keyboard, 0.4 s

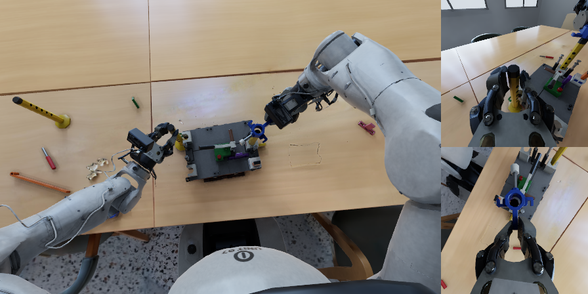R 151 658 217, -50 79 -36, -59 -1 81, 10. L -155 703 204, 57 7 82, 82 0 -57, 23. Camera 909, 0 98 21, 100 0 0

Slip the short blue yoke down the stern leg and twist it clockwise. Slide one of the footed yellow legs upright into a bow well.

R> f1 x10 L> r1 x23
